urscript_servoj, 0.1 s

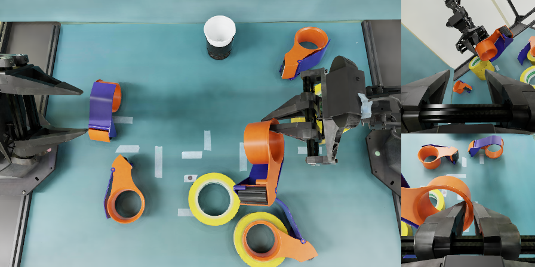R joints -3 -27 53 -3 5 -2, 18 -109 210, 4 85 -52, 100 0 8, 6. L joints 5 -59 66 57 -10 -17, -2 192 320, -4 -100 -2, -77 4 -63, 51. Camera -135 -4 679, 28 4 -96, 1 -100 -4
servoj([-0.0606, -0.4797, 0.9290, -0.0524, 0.0959, -0.0299]) # right
rq_move(230) # right
servoj([0.0811, -1.0348, 1.1516, 0.9897, -0.1818, -0.2978]) # left
rq_move(46) # left

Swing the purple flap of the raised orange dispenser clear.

servoj([-0.0899, -0.4268, 0.9436, -0.1229, -0.1713, 0.1211]) # right
rq_move(255) # right
servoj([0.0399, -0.8581, 1.1646, 0.6240, -0.3534, 0.1205]) # left
rq_move(51) # left
